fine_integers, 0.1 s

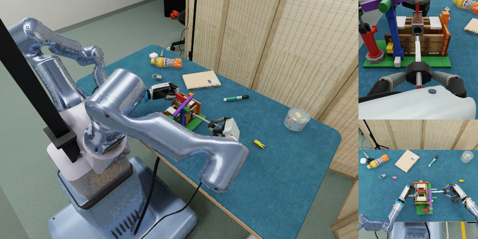R 404 -225 101, -3 90 -44, 100 3 1, 40, tips -6 67 134, -4 128 142, -12 86 85, -30 85 81, -49 91 78. L 395 -13 146, 7 -100 0, 100 7 1, 6, tips -8 79 131, -6 112 138, 5 86 86, 23 87 81, 41 93 79. Camera -130 -521 780, 49 47 -73, 68 -73 0
40440,-22519,10118,-15046,-15599,-9459,3960,-578,6701,13419,-437,12836,14190,-1211,8596,8509,-3006,8548,8061,-4916,9100,7792,39536,-1260,14577,11621,12370,-11522,592,-816,7912,13120,-583,11167,13755,472,8598,8565,2260,8701,8102,4117,9344,7852

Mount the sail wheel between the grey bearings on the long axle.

40336,-22325,10010,-15059,-15487,-9460,0,-577,6696,13420,-436,12757,14174,-1215,8595,8523,-3007,8548,8063,-4916,9100,7794,39550,-1246,14595,11620,12369,-11517,0,-814,7871,13137,-583,11150,13746,472,8598,8564,2261,8701,8107,4117,9344,7853
